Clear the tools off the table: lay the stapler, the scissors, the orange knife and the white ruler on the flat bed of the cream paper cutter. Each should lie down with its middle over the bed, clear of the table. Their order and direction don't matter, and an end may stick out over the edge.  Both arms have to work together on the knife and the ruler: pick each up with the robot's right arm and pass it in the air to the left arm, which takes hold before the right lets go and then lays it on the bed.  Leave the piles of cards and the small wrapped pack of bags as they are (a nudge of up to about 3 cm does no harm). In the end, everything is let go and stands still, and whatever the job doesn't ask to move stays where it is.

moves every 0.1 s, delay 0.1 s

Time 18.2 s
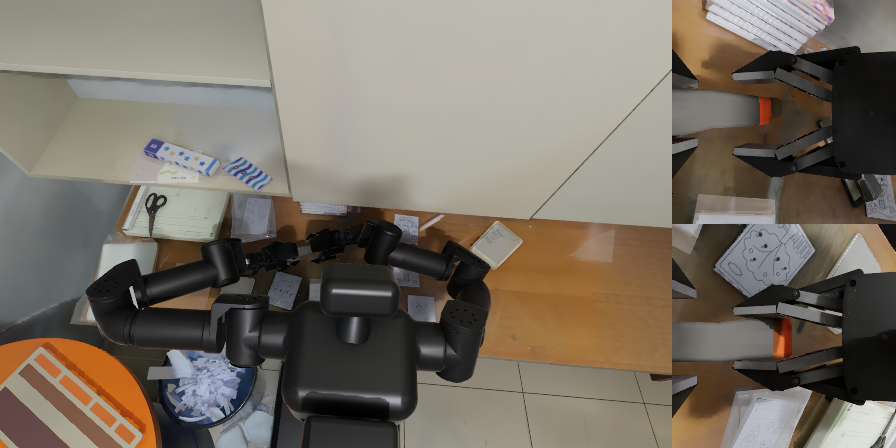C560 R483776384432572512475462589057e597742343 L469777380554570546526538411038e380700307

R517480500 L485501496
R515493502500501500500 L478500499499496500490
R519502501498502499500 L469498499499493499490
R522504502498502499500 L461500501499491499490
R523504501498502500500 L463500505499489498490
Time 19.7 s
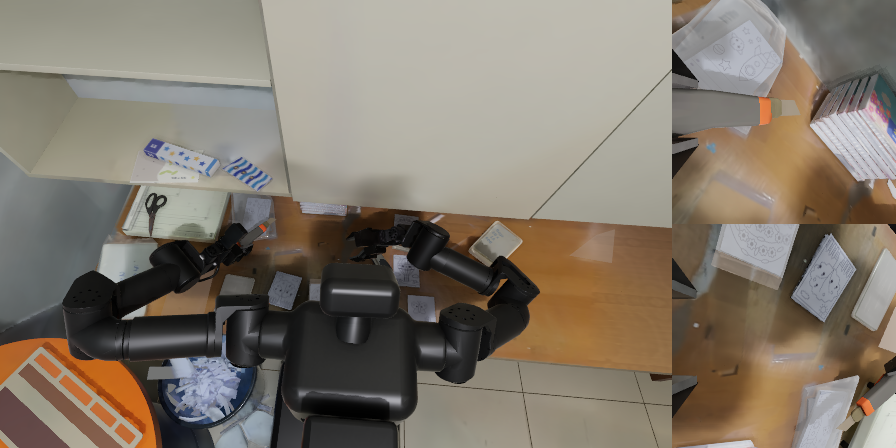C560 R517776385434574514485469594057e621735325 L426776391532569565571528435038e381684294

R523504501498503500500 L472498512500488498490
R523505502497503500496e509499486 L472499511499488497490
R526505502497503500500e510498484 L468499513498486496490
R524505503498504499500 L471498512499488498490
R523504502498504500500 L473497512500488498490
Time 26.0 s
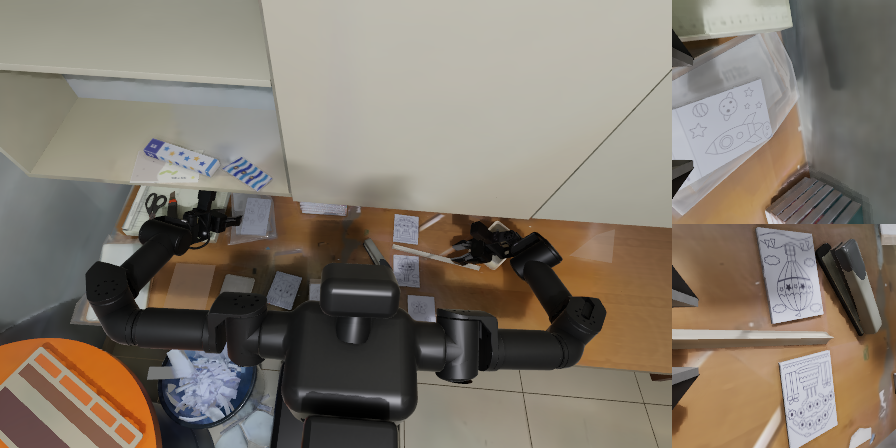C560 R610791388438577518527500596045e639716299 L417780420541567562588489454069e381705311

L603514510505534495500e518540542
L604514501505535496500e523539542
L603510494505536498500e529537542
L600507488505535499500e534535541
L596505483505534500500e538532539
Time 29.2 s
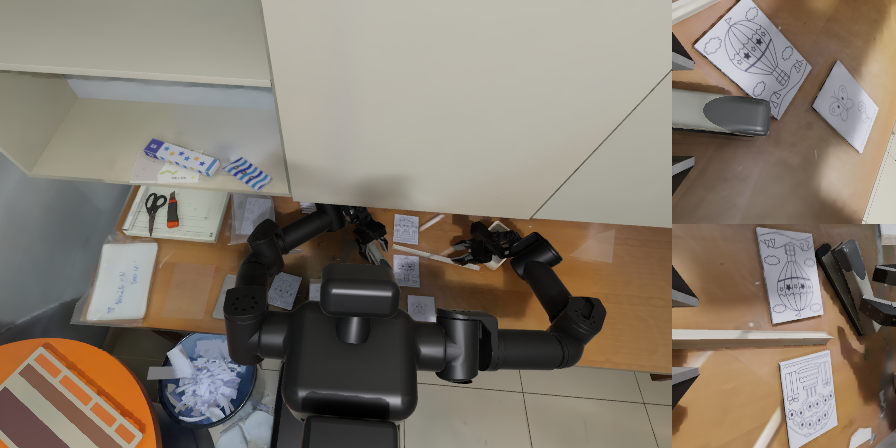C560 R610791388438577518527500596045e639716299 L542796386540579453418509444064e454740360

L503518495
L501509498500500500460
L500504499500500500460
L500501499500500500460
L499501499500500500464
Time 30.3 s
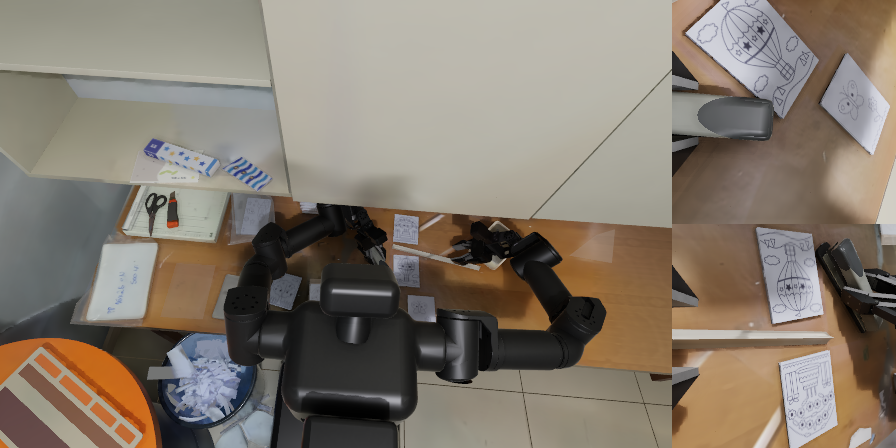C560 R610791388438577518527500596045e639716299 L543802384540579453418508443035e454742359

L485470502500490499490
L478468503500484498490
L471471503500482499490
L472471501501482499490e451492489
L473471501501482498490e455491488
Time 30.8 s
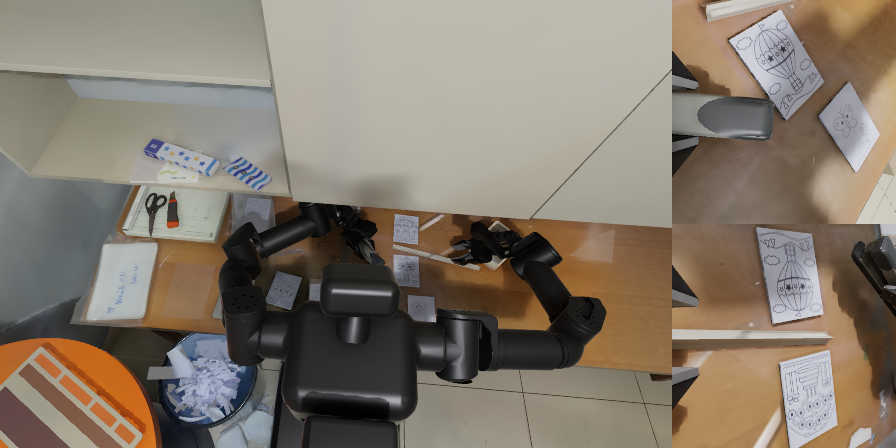C560 R610791388438577518527500596045e639716299 L532790386550579465435507424035e436741356

L471472501501483499490
L484482500500491499490
L497491499
L502496499
L502496499
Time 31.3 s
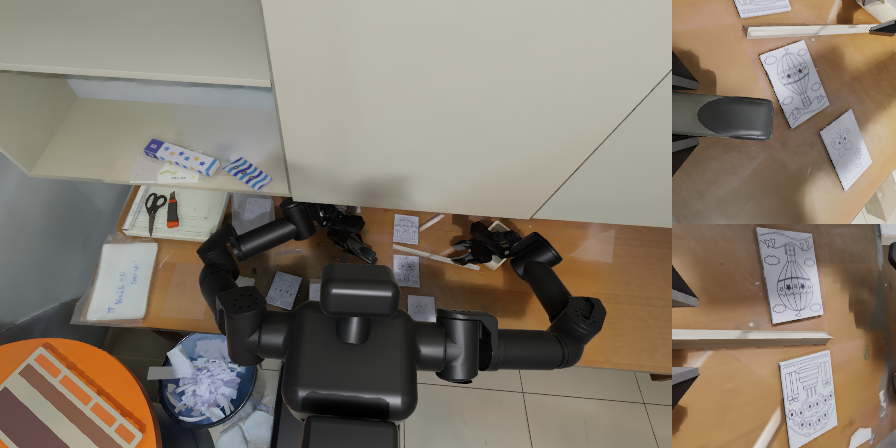C560 R610791388438577518527500596045e639716299 L523783387556579475451508413035e422738352

L502496499
L502496499
L502497500
L501498500
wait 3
R493507502 L487499503500494500490
R487515504 L474499506500488500490
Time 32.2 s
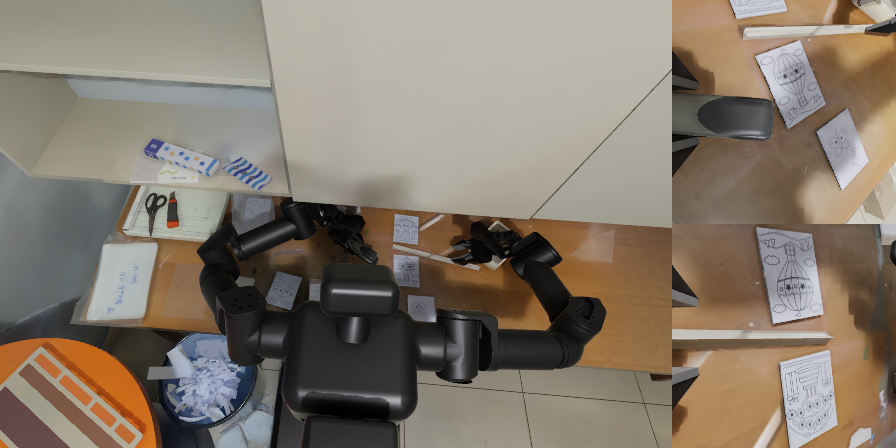C560 R610792388438577518527500596045e639717299 L523782387557578476451508413035e421738352

R487519503 L465501508500485500490
R491519502 L465501507499485499490
R494515502 L469501506499487499490
R496511501 L469501506499487499490
R498509500 L467500507499486499490
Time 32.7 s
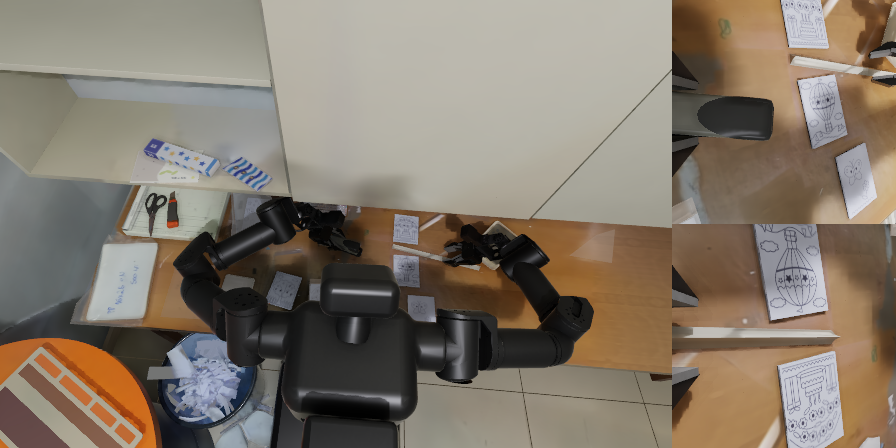C560 R605799389438576518527500596045e637722301 L507781392563577490474508404035e408736343

R499508500 L469501507499487500490
R500505499500500500460 L469501506500487500490
R500503499500500500460 L467500506500486500490
R500502499499500500467 L469501506499487500490
R500502499499500500486 L470501506499487500490
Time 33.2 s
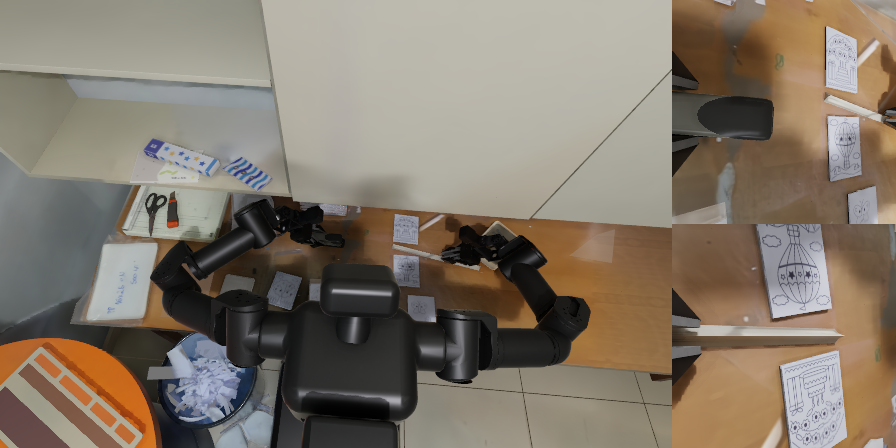C560 R604801390438576518527499596013e637724302 L491781396564577505498508400035e398733333

R500502499500500499489 L466501507499485500490
R501502499500500499489 L469501507499487500490
R497502499499500500489 L469501506499487500490
R493502500 L466501507499485499490
R492502500 L469501506500487500490
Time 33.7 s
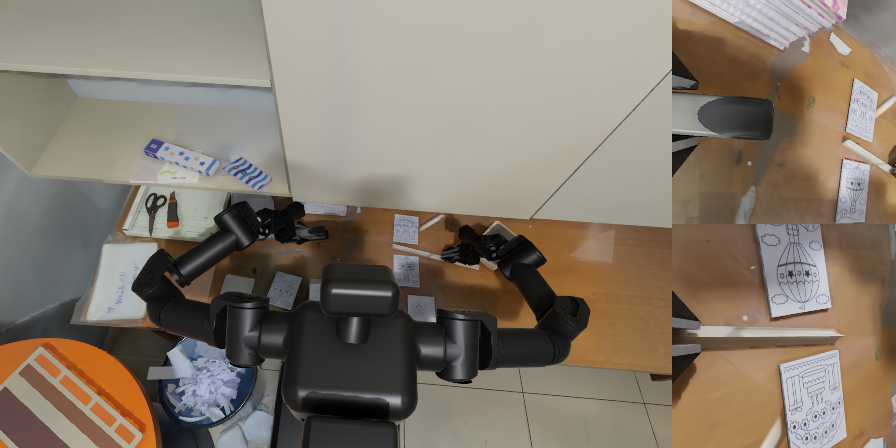C560 R604801390438576518527500596011e636724302 L476780400562576519523506403035e391728325

R486502502 L470501506499487500490
R482502503 L467501507499486500490
R483502502 L470501507500488501490
R481503502 L470501506499487500490
R476503504 L467501507499485499490
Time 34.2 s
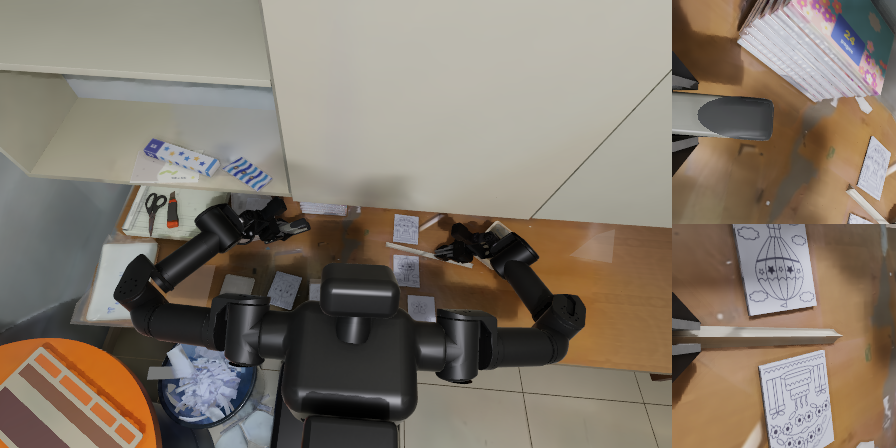C560 R598801392438576518528500596010e636725303 L461780404557575533545505411035e385720318

R478503502 L469501507499487501490
R481504501 L470501505499487501490
R481504502 L467501507499484500490
R500500500 L500500500500500500490
R500500500500500500493 L500500500500500500490
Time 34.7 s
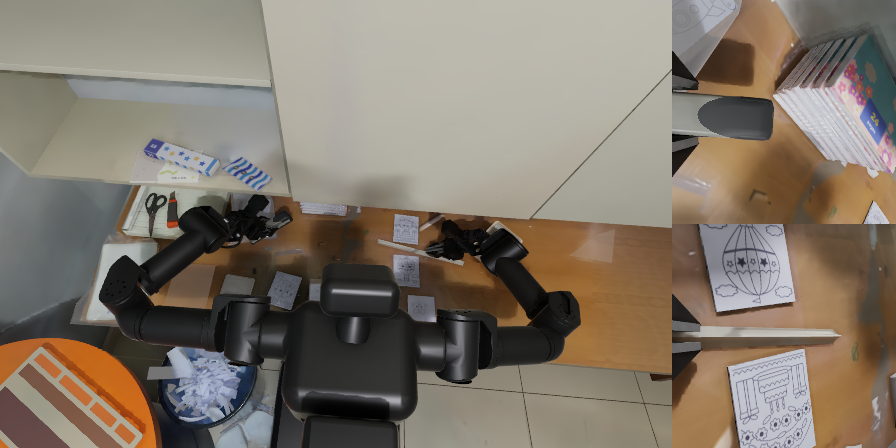C560 R590800395438576518527499596008e635726305 L448779408548576544564504423035e382712314

R511501499 L498499502500496499490
R505501499 L489501503500497501490
R504502499 L499502499
R502502499 L498502499
R502502499 L498502499
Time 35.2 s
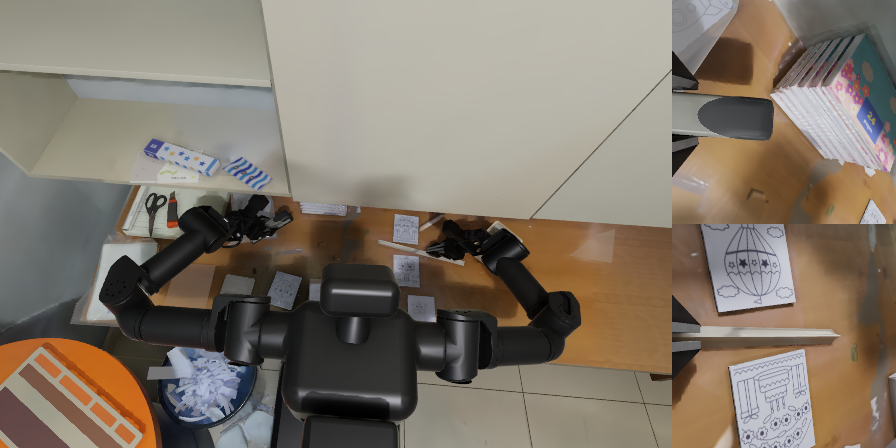C560 R591800394438576518528499596006e635726304 L448779408549575545564503424035e382712314

R502502499 L499502500
R502502499 L499501500
R502502499
R502501499
R502501499
R501502499
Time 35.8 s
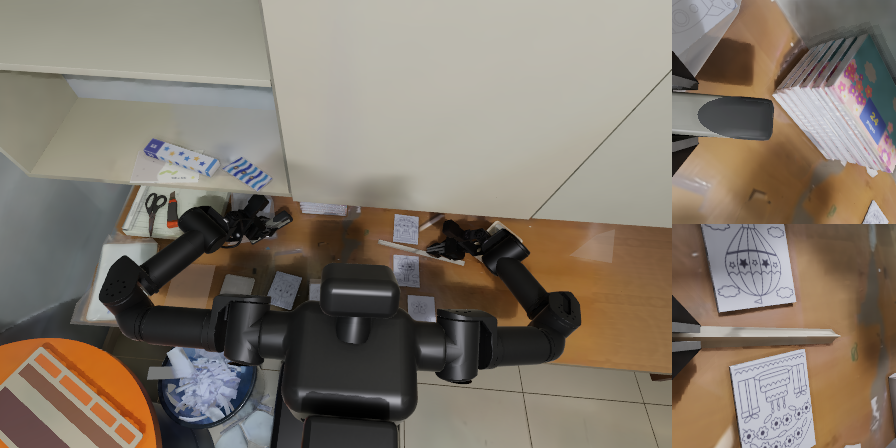C560 R591800394438576519528499596006e635726304 L448779408548575544565503424035e382712314

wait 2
R500501499500500500539 L487500503499494500490
R500501499500500500539 L475500507499487500490
R499499500500500500531 L466500509499484500490
R499496503501500500512 L466500508498484500490
R499496503 L464500509498484500490
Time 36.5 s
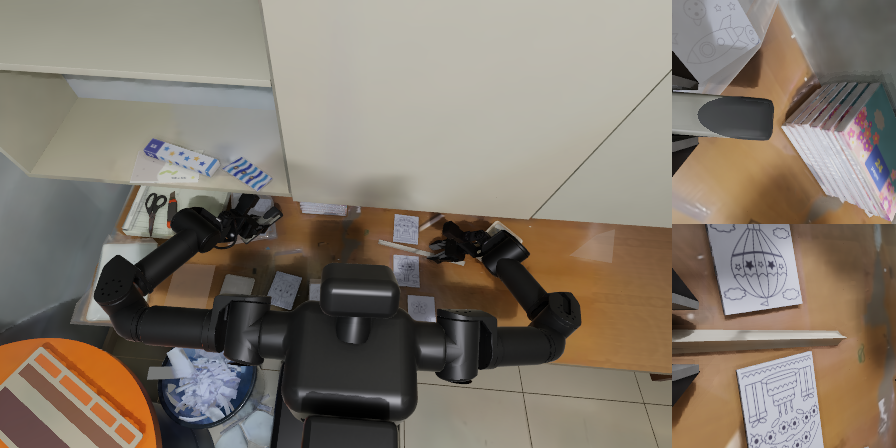C560 R592801393439577518528500596042e635726304 L438779411540576551577502436035e381708312

R499497502 L466499509498484500490
R499498501 L465500509498484500490
L466500508498484499490
L464498509499483500490
L465498509499483500490
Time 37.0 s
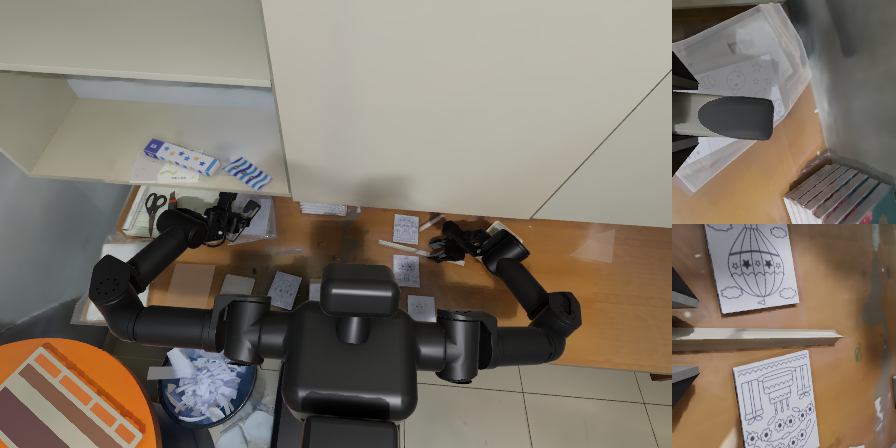C560 R592801394438577519528499596043e635726304 L420779416524578558592499462035e381704311

L466498508499483500490
L465498508499482500490
L465497508500482500490
L466497509500482501490
L466498508499482501490
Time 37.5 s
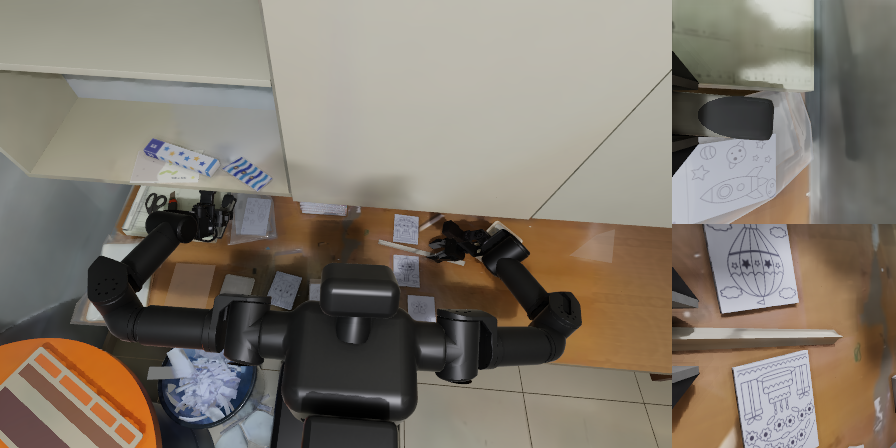C560 R592800394438577519528499596043e635726304 L402778420504579562600500494035e381704311

L467497508500482500490
L466496508500482500490
L466496507500482501490
L467498508500482501490
L467500508501483500490
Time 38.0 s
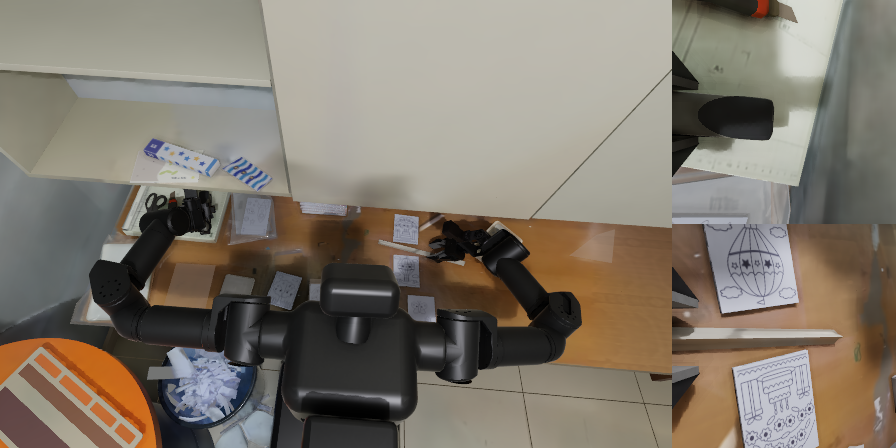C560 R592800394438577519528499596043e635726304 L384778424482579558596502527035e382709313

L471508508501487500490
L473513508500491500490
L483515506500496500490
L489512504
L496506502500499500519
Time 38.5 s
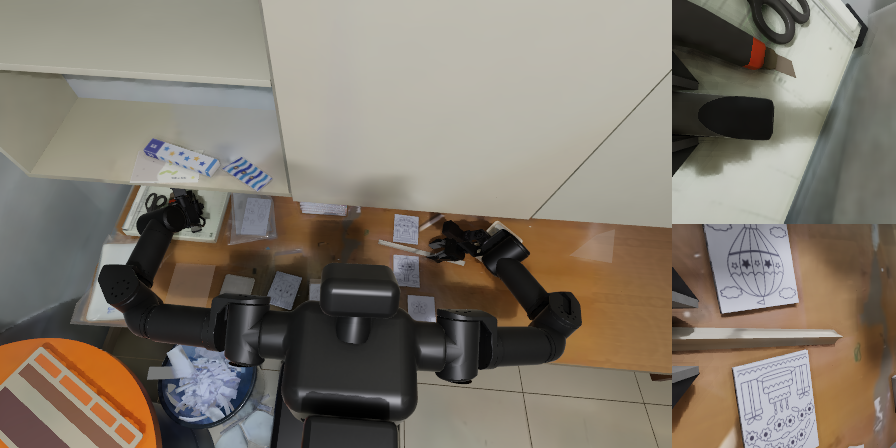C560 R592800394438577519528499596043e635726304 L371783427472579555590503543035e384716317

L499502501500499500519
L501501500500500499517
L501501500500501499506
hold
hold
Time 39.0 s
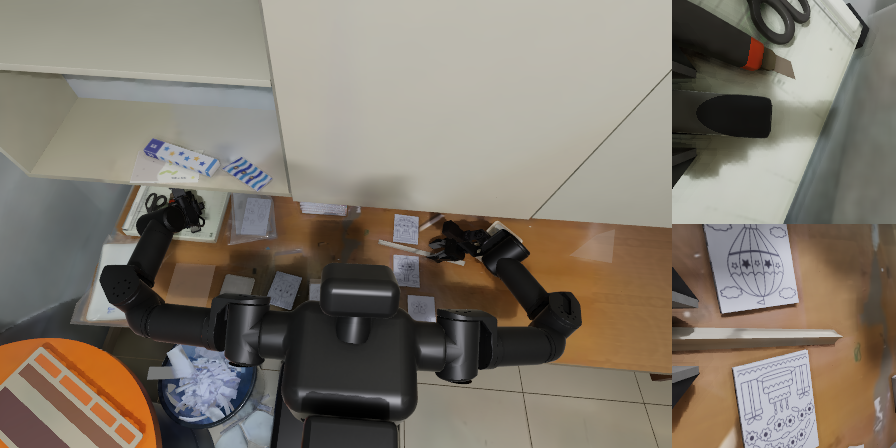C560 R592800394438577519528499596043e635726304 L371784428472579555590502543053e384716317

hold
L505492488
L509483477
L508483478
L509486476499501501495
L510485475499500500495
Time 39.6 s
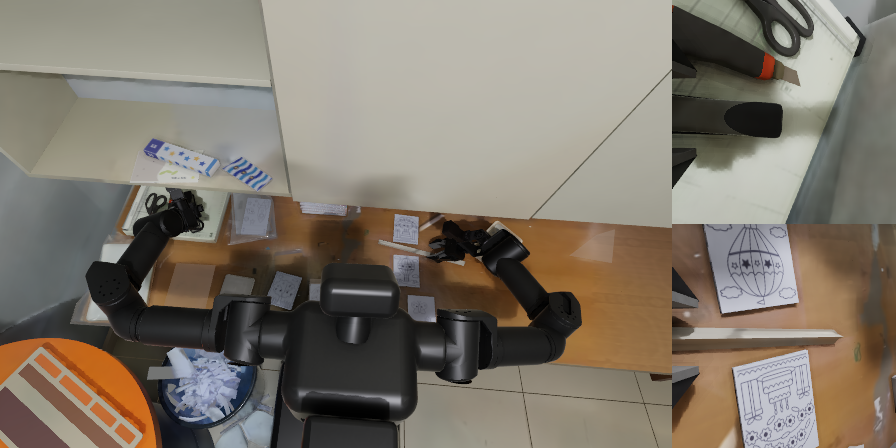C560 R592800394438577519528499596043e635726304 L373777421472578555590501543052e381705312

L509485476
L506493485
L505495488
L506492489
L505491489
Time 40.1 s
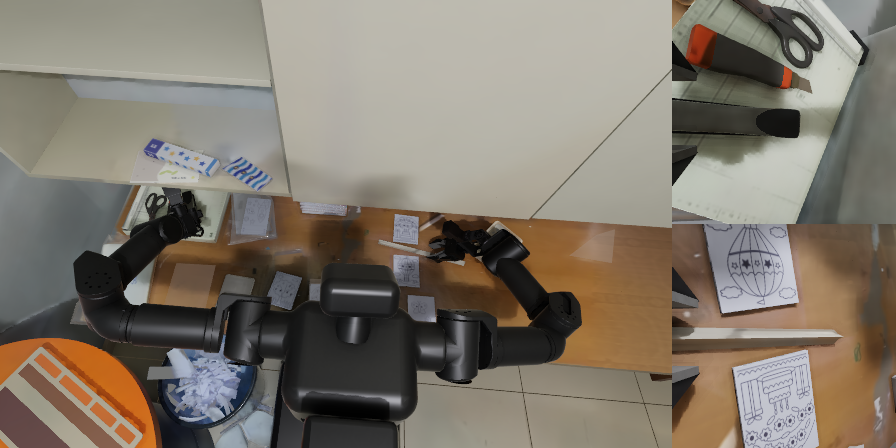C560 R592800394438577519528499596043e635726304 L376772412472579554590502544049e381689307

L504493491
L504495493
L504495495
L503496496
L502496496
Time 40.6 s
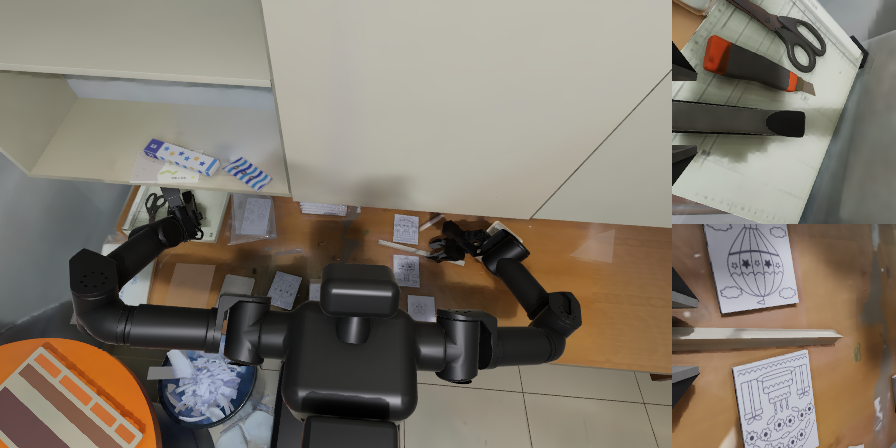C560 R592800394438577519528499596043e635726304 L377769408472579554590502543049e382682304

L503496496
L503496496
L502497497
L501499499
hold
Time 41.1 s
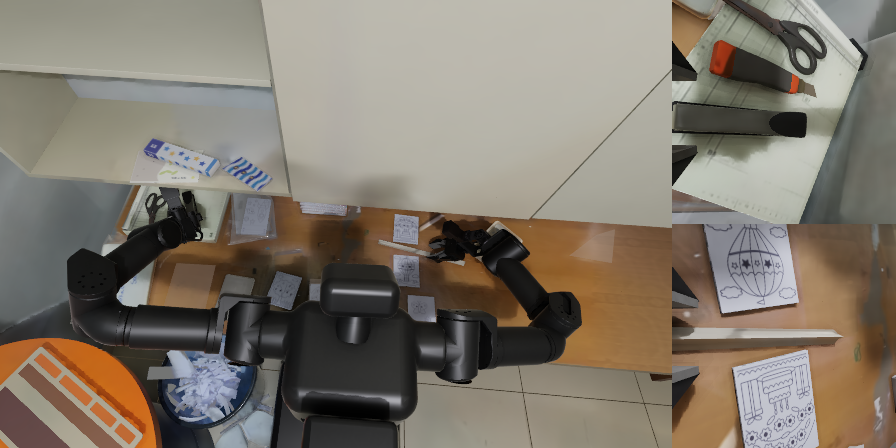C560 R592800394438577519528499596043e635726304 L378767406472579554590502543049e382680303

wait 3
L503501502500501500500e500501500
L506503504501503499500e499505501
L512506508502506498500e498510502
L517510512503508497500e497515503
L524512516504511496500e496520505
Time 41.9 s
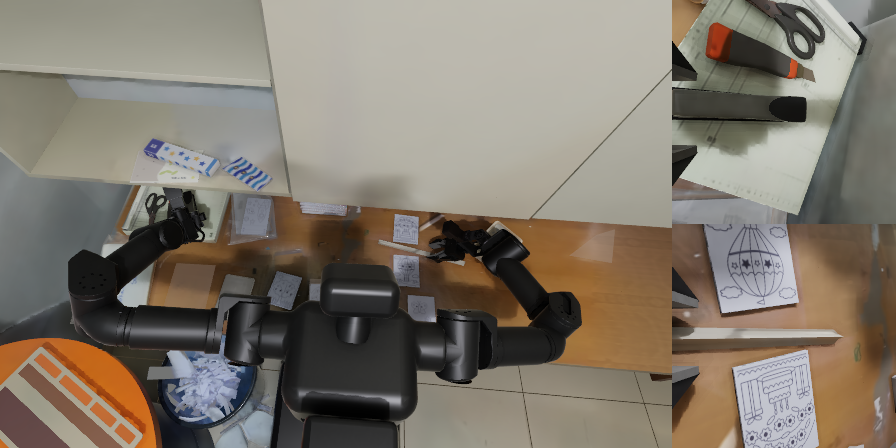C560 R592800394438577519528499596043e635726304 L382769408477578558593499538049e382683304

L530515519505514496500e496525506
L537516521506516495500e497529508
L544518521506517494500e498533510
L551518521506519494500e500536512
L558519521506522494500e502538515
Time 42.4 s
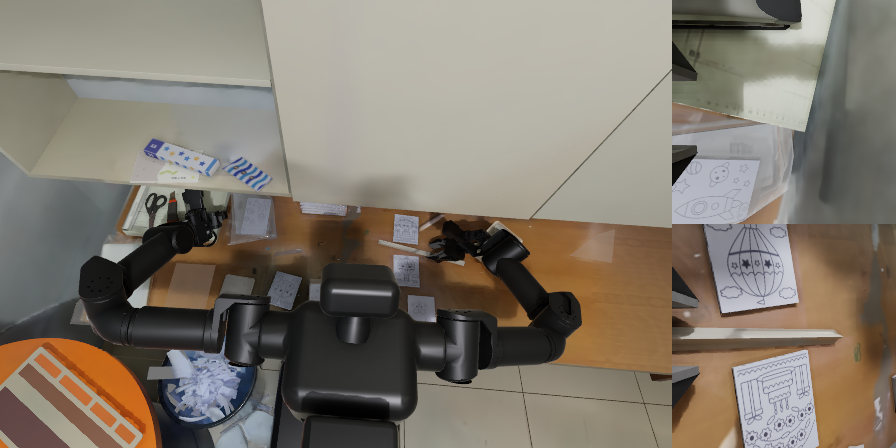C560 R592800394438577519528499596043e635726304 L401776418502573569599489510049e380697308

L565518520506524494500e505539518
L571516518506525495500e508540520
L576516514506526495500e512542522
L579517509506526495500e515541523
L582516505506527497500e519539526
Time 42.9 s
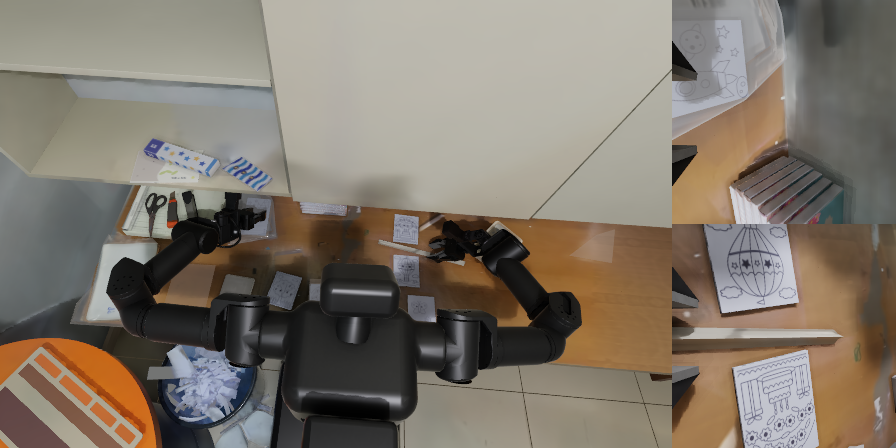C560 R592800394438577519528499596043e635726304 L437785426540563566591481463049e385717317

L585512501506528498500e523537528
L586510498505529498500e527535530
L585509495505529500500e531532531
L582507492505528502500e534529531
L580504488505527503500e537525531
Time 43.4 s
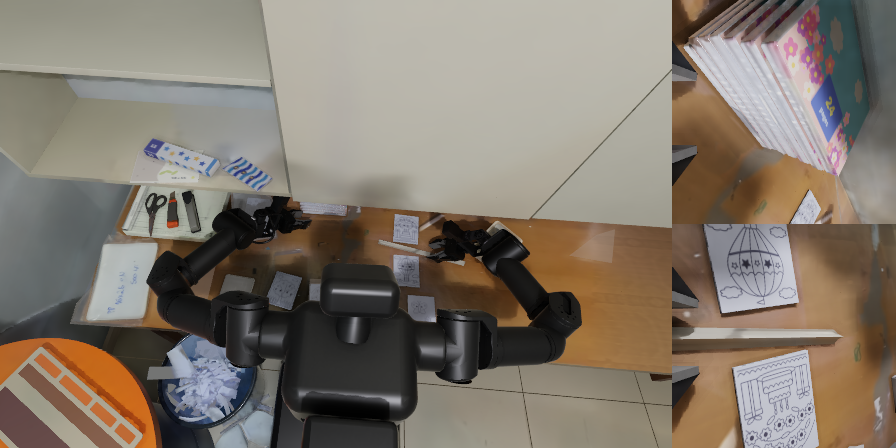C560 R592800394438577519528499596043e635726304 L480791423571557542559485421049e398734331

L576502487505527504500e539521530
L571501485504526505500e541517529
L566499485505524506500e542513527
L561497485505522506500e541509525
L555496486505520507500e541506523
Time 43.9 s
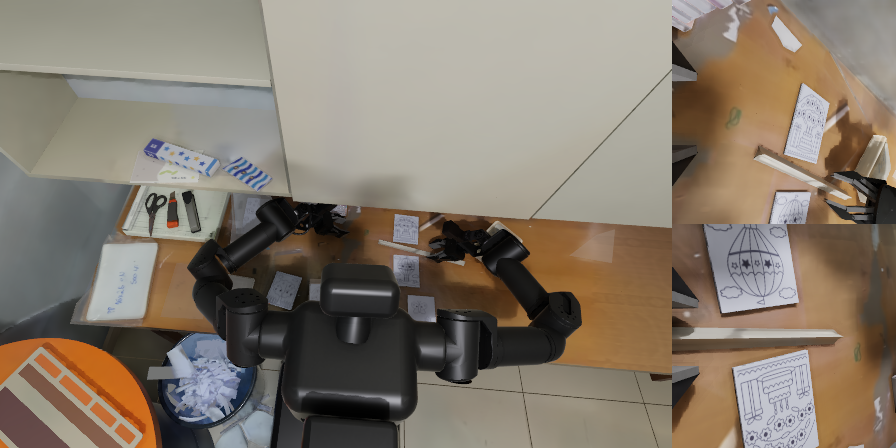C560 R592800394438577519528499596043e635726304 L517793414578561511517497401049e418744345

L549495487505518508500e540503520
L544493487505517508500e538501518
L539492489505515507500e535499515
L533492491505512507500e531498513
L527492492504510507500e528497510
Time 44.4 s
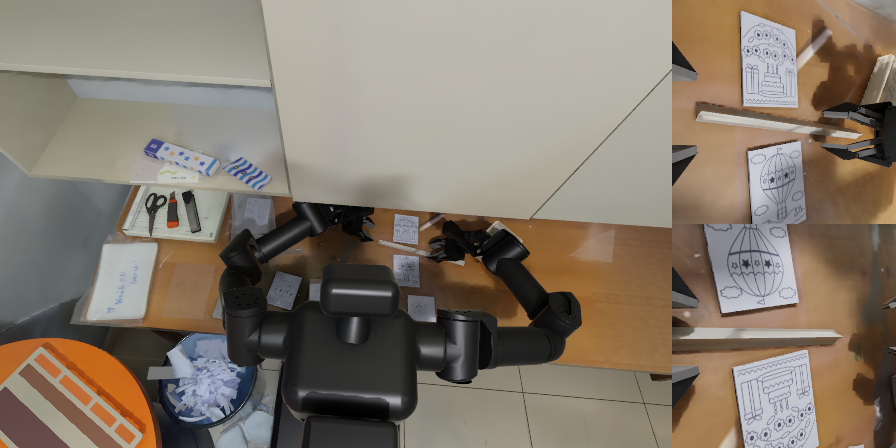C560 R592800394438577519528499596043e635726304 L539790407570571494485506401049e437745354

L523492493503508506500e524497508
L518494495503506504500e518497506
L513496496503504503500e512498504
L506498498502502502500e507499502
L503499499e503499501
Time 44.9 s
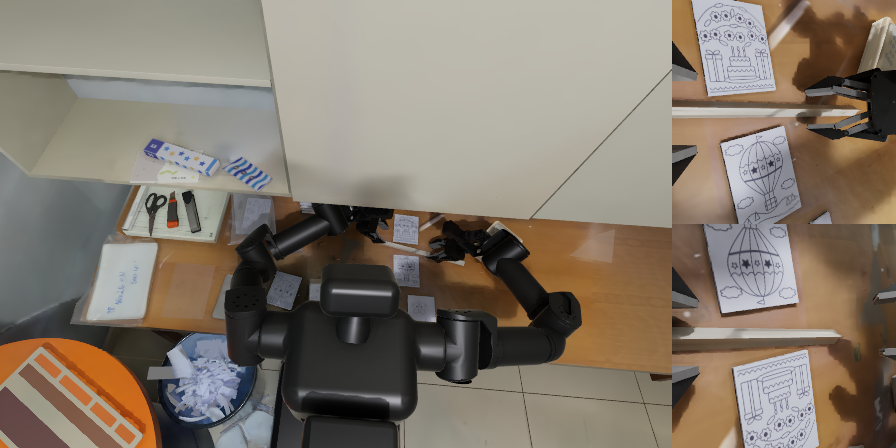C560 R592800394438577519528499596043e635726304 L549787403563577490473510404049e447744357

hold
hold
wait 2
R498504501 L505511502499500499493
R496508501499499499500 L511523504498500499493
R497506500 L512532502497500499493
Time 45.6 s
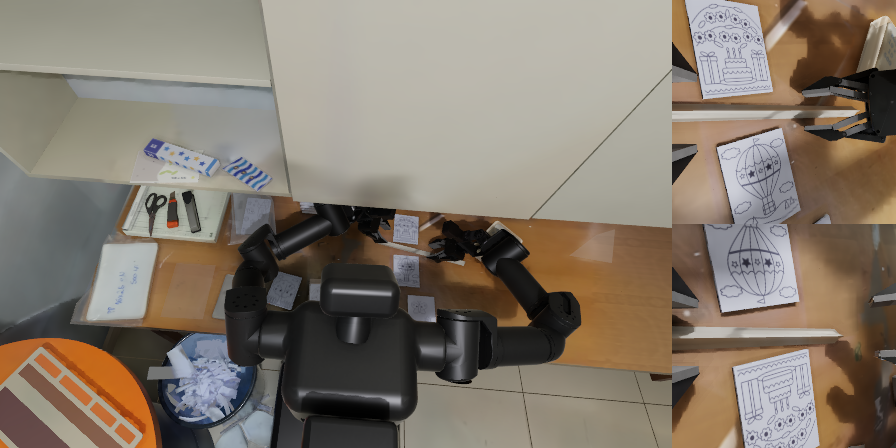C560 R591801394439577518528499596043e635726304 L551789404563577490473510404045e449744357

R498502500 L512533501
L507527500
L504520498
L501511499499500500460e501498502
L500505499499500500460e499496503
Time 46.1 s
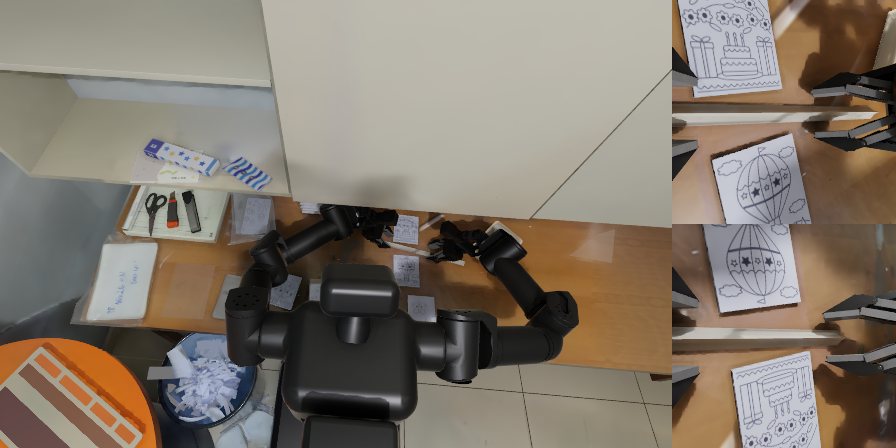C560 R591802394439577518527500596043e634727305 L555801404564576488473508404035e456747355

L498500502501500500471
L499500501501500500486
L499501500500500500487
L499501499500500500487
L499501499506500499490
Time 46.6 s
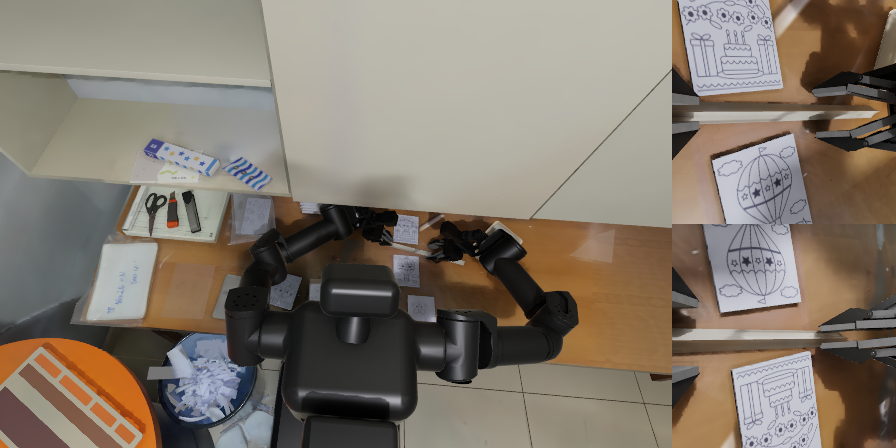C560 R591802394439577518527500596043e634727305 L555801405564576488473508404013e455746356

L499500498512500497490
L499500495516500496490
L499501494518500495490
L499501493519501495490
L498502493519501495490
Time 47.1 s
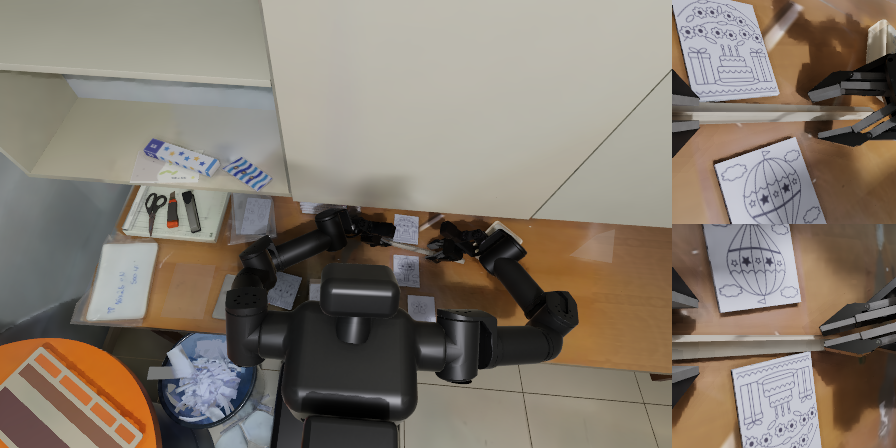C560 R591802394439577517527500596043e634727305 L555801405570571509475535410011e447750352

L499502493517501496490
L499502493514501497490e485504492
R500500500500500500460 L499502494507501498490
R500500500500500500460 L499503496
R500500500500500500468 L499502499
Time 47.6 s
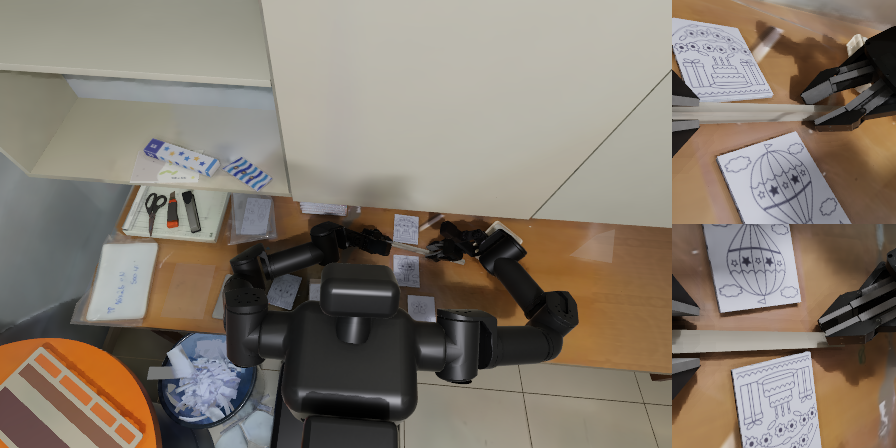C560 R591802394439577518527500596025e634727305 L555800403574563524478557421010e440753348

R500500499500500501484 L499502500500499500491
R499500499500500501484 L499503500500499500491
R499500499500500500484 L498503500500499501491
L498500500500500501521
L499498500500500501521
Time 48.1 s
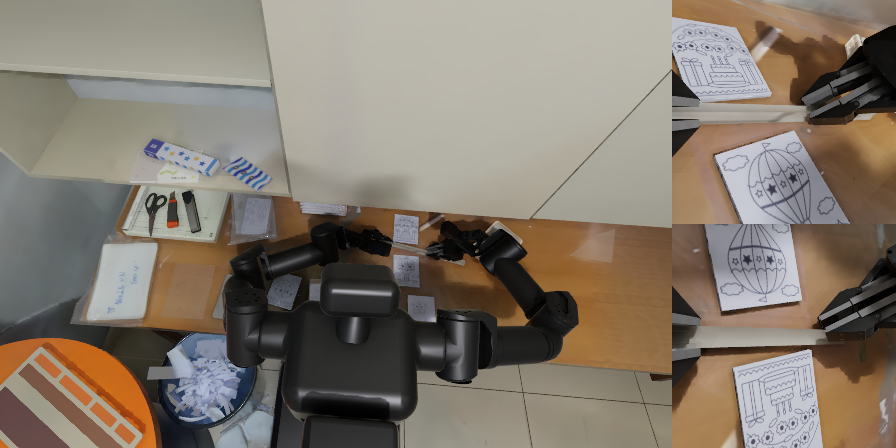C560 R591802394439577518528500596017e634727305 L555800402574563524478557421011e439753348

L492486497500499500529
L486472493499499500517
L486470493499499499510
R496489500502499500490 L491468488497494499505
R491478499505497500490 L493466481493489500500
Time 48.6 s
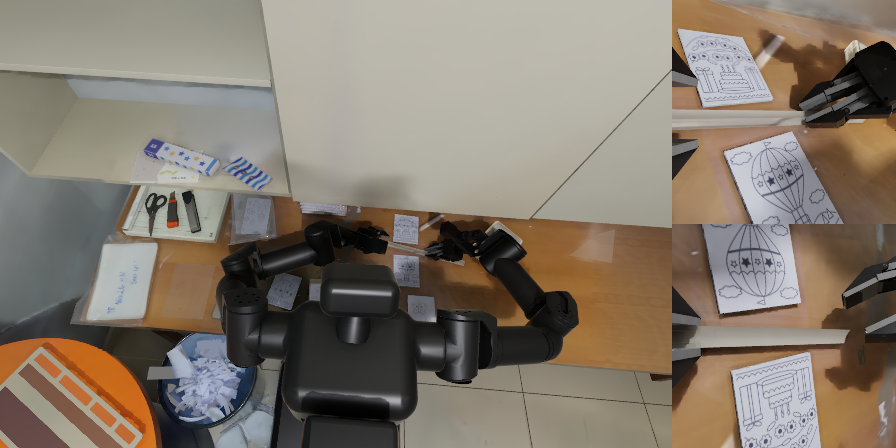C560 R590802394439577518527500596017e635727305 L549793400572565525480554418041e434752347

R479471497510492499490 L498464474491488499500
R469471495514489498490 L499466476491488500500
R464472494516487498490 L500467476491488500500
R465473493515487499490 L501466476491488499500
R468475494514488499490 L502478485495494498500
